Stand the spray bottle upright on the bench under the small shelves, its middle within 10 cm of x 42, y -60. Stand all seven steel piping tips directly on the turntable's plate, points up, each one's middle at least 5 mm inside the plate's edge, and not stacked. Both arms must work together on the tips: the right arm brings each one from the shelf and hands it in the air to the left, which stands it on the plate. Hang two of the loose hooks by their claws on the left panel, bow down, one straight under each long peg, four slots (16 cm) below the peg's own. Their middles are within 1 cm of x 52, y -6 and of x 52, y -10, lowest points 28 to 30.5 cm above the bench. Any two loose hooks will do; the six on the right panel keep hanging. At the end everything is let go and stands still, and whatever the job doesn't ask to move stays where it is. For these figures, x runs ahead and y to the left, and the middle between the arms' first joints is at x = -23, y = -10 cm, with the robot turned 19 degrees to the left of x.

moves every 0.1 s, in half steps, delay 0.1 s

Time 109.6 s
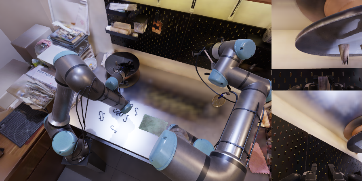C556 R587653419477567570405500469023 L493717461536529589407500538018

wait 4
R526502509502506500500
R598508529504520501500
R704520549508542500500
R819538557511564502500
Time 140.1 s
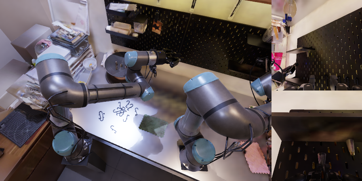C556 R691665414531557576407500538008 L569657414593523530470500595031

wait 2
R470498512500494500492
R388490543500480500492
R271480576500458500492
R283480570500462500492
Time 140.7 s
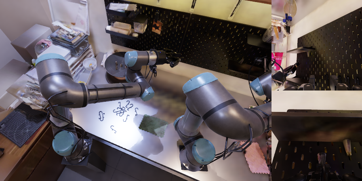C556 R687665416529558577406500535008 L569657414593523529470500595031

R183474578500444500492
R250480554500456500492
R161480541500440500492
R236486524500454500492
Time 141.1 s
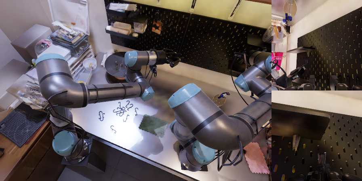C556 R655662426513558581401500516008 L569656414593523529470500595031

R164488502500440500492
R242492492500454500492
R196496467500444500492
R273498468500458500492
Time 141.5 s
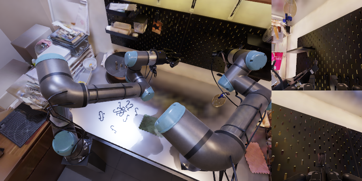C556 R619660428495558582400499494008 L569657414593523530470500595031

R262500450500454500492
R300502450502462500492
R353502458502472500492
R404502470502482500492
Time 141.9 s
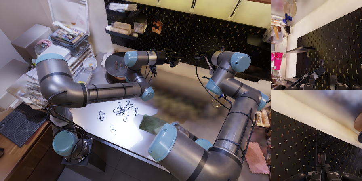C556 R591660423480558579403499476008 L569657414593523530470500595031

R447500482500490500492
R474500491
R487500496
R493500497
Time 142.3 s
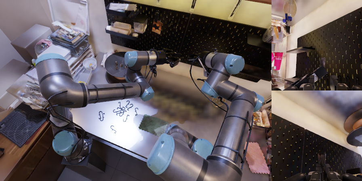C556 R583661420475557578405500470008 L569657414593523530470500595031

hold
hold
hold
hold
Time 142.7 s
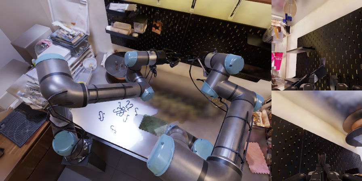C556 R582661420475557578405499470008 L569657414593523530470500595031

hold
L507510505
L514518507
L522526510
L522526510
L525528511
L527530511
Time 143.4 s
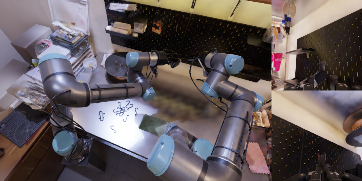C556 R582661420475557578405500470008 L570659415593523530470500595031

L529530511
L527530511
L529526511
L528522509
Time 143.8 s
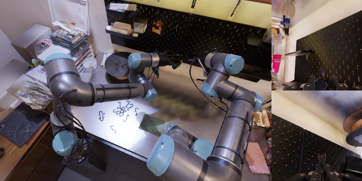C556 R582660420475557578405500470008 L573663416593523530470500595031

L528516509
L526514507
L526512507
L524510505
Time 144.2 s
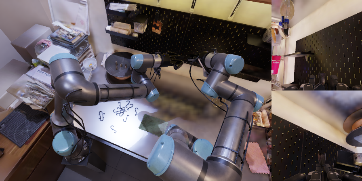C556 R582660420475557578405500470008 L576665418593523530470500595031

L519508504
L517506505
L517504505
L517502503
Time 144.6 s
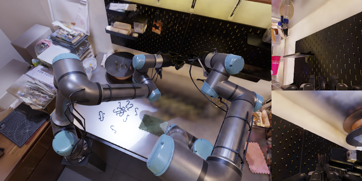C556 R582660420475557578405500470008 L579666418593523530470500595031

L517500503
L515502503
L515500501
L513502502
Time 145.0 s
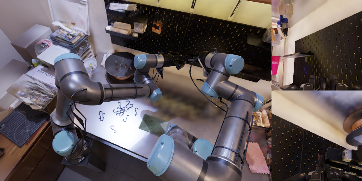C556 R582660420475557578405500470008 L580667419593523530470500595031

L513500502
L511502502
L511500502
L511502502
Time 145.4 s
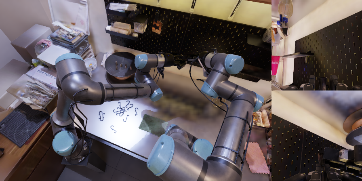C556 R582661420475557578405500470008 L582667419593523530470500595031

L510500500
L510502500
L510500500
L510502500
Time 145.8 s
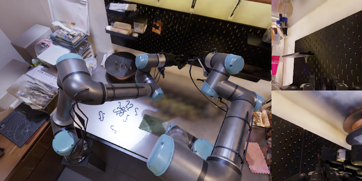C556 R582661420475557578405500470008 L583667420593523530470500595031

L510500500
L510502500
L508500500
L506500501
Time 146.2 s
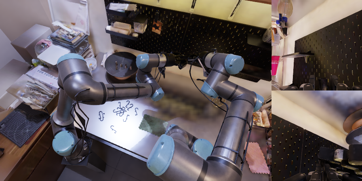C556 R582661420475557578405500470008 L584667420593523530470500595031

L504500499500500498470
L504500499500500498470
L502500500500500500470
hold
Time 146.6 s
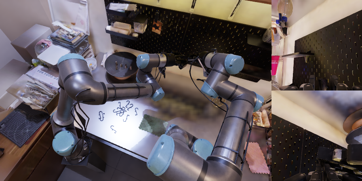C556 R582661420475557578405500470008 L584667420593523530470500595026

L502500498500500500480
L502500498500500500486
L502500498500500500486
L502500498500500500486
R500500500500500500515
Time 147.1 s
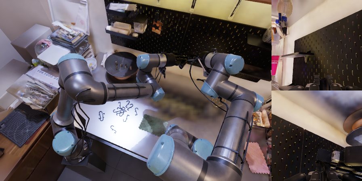C556 R582661420475558578405500470008 L584667420593523530469500595015

R500498500500500500515
R500498500500500500515
R500498500500500500515
R500486500500500500505
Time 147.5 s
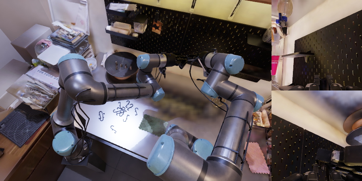C556 R582661420475558578405500470020 L584667420593523530469500595015

R500472500
R521456494
R540442488
R540450488
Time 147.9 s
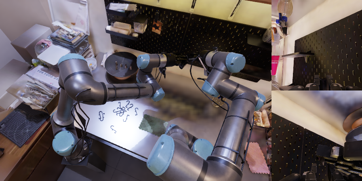C556 R583658420475558578405499470023 L584667420593523530469500595015

R533462489
R519476494
R509488496
R505494497
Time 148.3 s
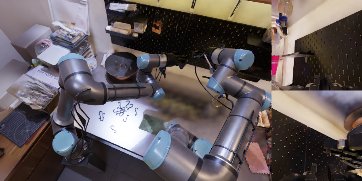C556 R587653419475558578405499470023 L584667420593523530469500595015

R502496498
hold
hold
hold
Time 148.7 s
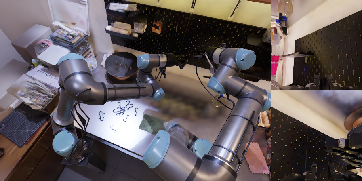C556 R588652418475557578405500470023 L584667420593523530469500595015

hold
L481514518500494500490
L431556563498480502490
L351614624496456503490
L360606614496460503490
L276652653495440505490
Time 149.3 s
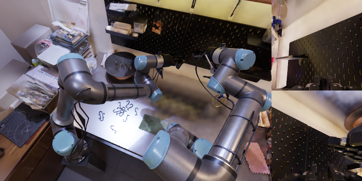C556 R587652418475557578405500470023 L577673426590523536463500593015

L319620616497452505490
L230654640495434505490
L282620605496448503490
L331588574496462503490
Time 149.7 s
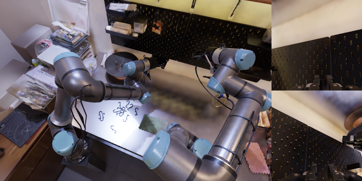C556 R587652418475557578405500470023 L553689442579526555443501582015

L257610581496446503490
L308586559496458503490
L211612566497440505490
L269588546498452502490
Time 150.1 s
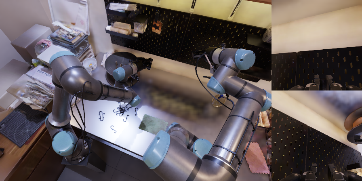C556 R587652418475558578405500470023 L527701452567527569428501569015

L212596537498442502490
L280570522498456502490
L262566511498452502490
L298552502498460502490
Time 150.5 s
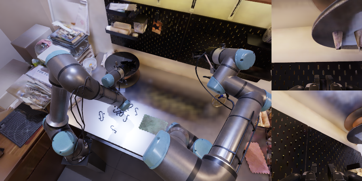C556 R587653418475558578405500470023 L497712457550529582414501552015

L351538499500470502490
L402524497500480502490
L447514498500488500490
L473508499
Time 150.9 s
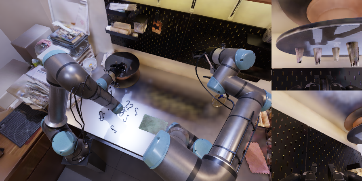C556 R587653418475558578405500470023 L477717457538529588408500540015

L488504500
L494502501
hold
hold
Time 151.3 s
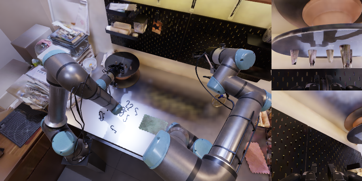C556 R587652418475558578405500470023 L475717457536529589407500538015

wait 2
R513502505500502500500
R551506518502510500500
R607514538502524500500
R672524553504540499500
